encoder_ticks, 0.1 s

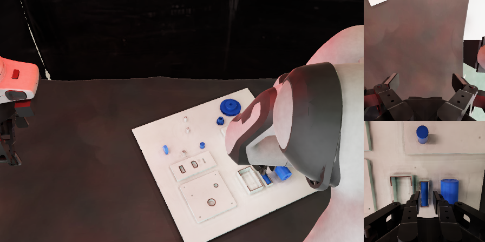R joints -3 3 -3 -159 0 162 -73, 383 -290 57, 1 0 -100, 38 -93 1, 22. L joints 1 -40 1 -155 -1 113 44, 324 256 289, -3 -3 -100, -100 -5 3, 85. Camera -128 -50 961, 59 -2 -81, -4 -100 0
2012,2077,2014,234,2051,3896,1214,22,2055,1594,2061,289,2040,3333,2548,85

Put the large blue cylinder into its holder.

2003,2018,1996,243,2039,3823,1188,46,2055,1594,2061,289,2040,3333,2548,85
